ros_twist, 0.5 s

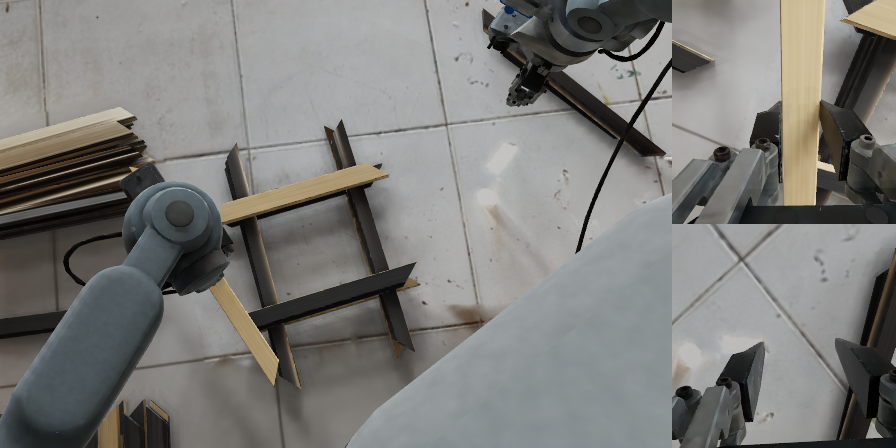R 329 -427 106, 9 5 -99, 42 -91 -1, 48. L 382 65 108, 9 0 -100, -3 -100 0, 23. Camera 113 50 1188, 19 -14 -97, -60 -80 0

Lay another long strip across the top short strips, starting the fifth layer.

right_twist: {linear: {x: -0.037, y: -0.164, z: -0.062}, angular: {x: -0.02, y: 0.04, z: -0.40}}
right_gripper: {position: 0.049}
left_twist: {linear: {x: -0.035, y: -0.096, z: -0.010}, angular: {x: 0.01, y: 0.00, z: -0.51}}
left_gripper: {position: 0.000}
